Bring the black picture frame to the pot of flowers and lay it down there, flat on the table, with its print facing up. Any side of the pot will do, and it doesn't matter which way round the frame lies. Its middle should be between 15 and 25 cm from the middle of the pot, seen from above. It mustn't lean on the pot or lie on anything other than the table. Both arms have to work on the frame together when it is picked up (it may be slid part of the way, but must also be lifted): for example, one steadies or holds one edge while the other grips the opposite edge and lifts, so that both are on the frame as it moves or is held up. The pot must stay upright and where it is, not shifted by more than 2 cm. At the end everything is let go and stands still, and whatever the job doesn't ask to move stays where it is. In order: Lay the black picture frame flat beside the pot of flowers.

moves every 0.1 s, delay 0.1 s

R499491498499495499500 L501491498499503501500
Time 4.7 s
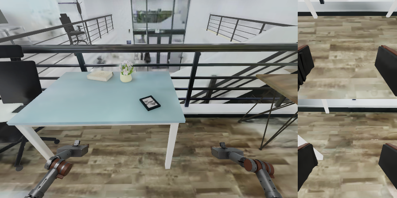C537 R616701377501568573600499499072e621652246 L384698380499566575600502500072e377652249 E500536

R500482497498490497500 L500484495497505502500
R500471496498484494500 L503474493495508503500
R497464495497479493500 L506468491494511503500
R495461495496476492500 L512463490494513503500
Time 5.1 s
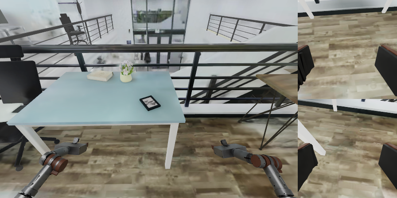C537 R614689375489571569597494522072e635648249 L386688378506571570599504488072e369650252 E500536

R493459495496475492500 L517462489493514504500
R488459497496474492500 L524463490493514504500
R485462498496474492500 L528464491494513504500
R482464499496475492500 L534467491494513504500
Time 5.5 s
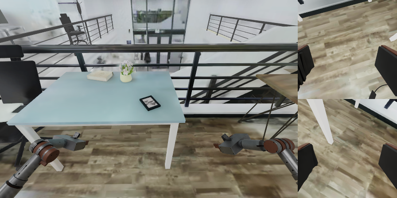C537 R608674371472578556580487558072e654638261 L396672373515578560594507467072e360646264 E500536

R479465500497475492500 L540468489493514504500
R475467502497475492500 L546470490494514504500
R472469503496475492500 L550472490494514504500
R470471505497477493500 L553475490494513503500
